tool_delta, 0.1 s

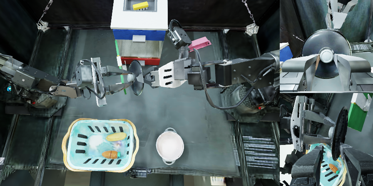R 6 446 208, -77 58 27, 63 66 41, 27. L -41 486 226, 98 6 18, 16 17 -97, 24. Camera 777, -1 94 34, 100 1 0

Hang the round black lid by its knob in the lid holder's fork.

R498500502500500500499 L500500500500500500476
